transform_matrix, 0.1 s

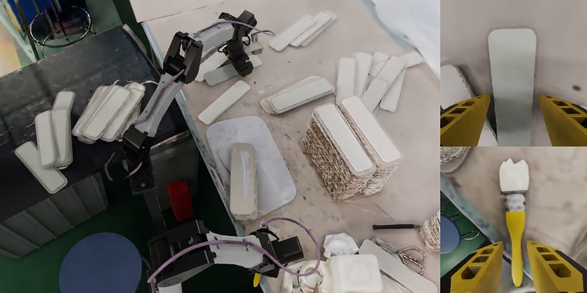R 286 -189 13, 12 22 -97, 85 -53 -1, 35. L 439 548 16, 19 10 -98, 24 -97 -5, 75. Camera 83 -496 1225, 13 50 -85, 97 -26 0
right matrix: 0.518 0.846 0.125 0.286 0.818 -0.533 0.219 -0.189 0.251 -0.011 -0.968 0.013; gripper: 0.035
left matrix: 0.952 0.244 0.186 0.439 0.229 -0.968 0.098 0.548 0.204 -0.051 -0.978 0.016; gripper: 0.075

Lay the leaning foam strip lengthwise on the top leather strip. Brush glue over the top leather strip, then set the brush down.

right matrix: 0.518 0.846 0.127 0.286 0.818 -0.533 0.219 -0.189 0.252 -0.010 -0.968 0.013; gripper: 0.030
left gripper: 0.071
